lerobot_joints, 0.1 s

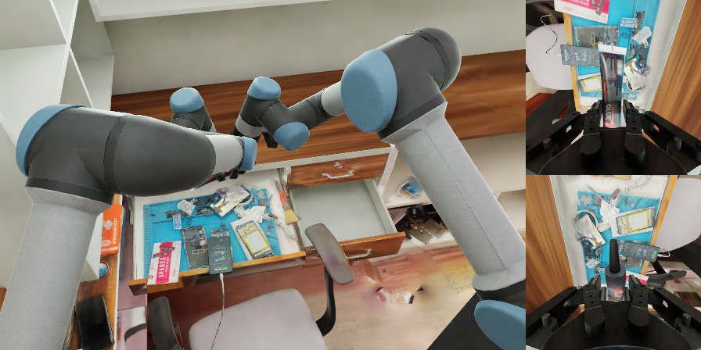R joints -166 -30 80 -147 -71 113, 683 -16 470, 5 34 -94, -99 15 0, 46. L joints -215 -28 72 -140 -101 -118, 688 22 468, -3 -21 -98, 99 -14 0, 33. Camera -119 229 1431, 59 -25 -77, -39 -92 0
{"right_j1.pos": -166.3, "right_j2.pos": -30.0, "right_j3.pos": 79.5, "right_j4.pos": -147.3, "right_j5.pos": -71.5, "right_j6.pos": 113.3, "right_grip.pos": 54, "left_j1.pos": -215.5, "left_j2.pos": -27.8, "left_j3.pos": 72.2, "left_j4.pos": -140.1, "left_j5.pos": -100.6, "left_j6.pos": -117.9, "left_grip.pos": 39}

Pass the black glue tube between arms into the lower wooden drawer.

{"right_j1.pos": -166.3, "right_j2.pos": -30.0, "right_j3.pos": 79.5, "right_j4.pos": -147.3, "right_j5.pos": -71.5, "right_j6.pos": 113.3, "right_grip.pos": 49, "left_j1.pos": -215.5, "left_j2.pos": -27.8, "left_j3.pos": 72.2, "left_j4.pos": -140.1, "left_j5.pos": -100.6, "left_j6.pos": -117.9, "left_grip.pos": 0}
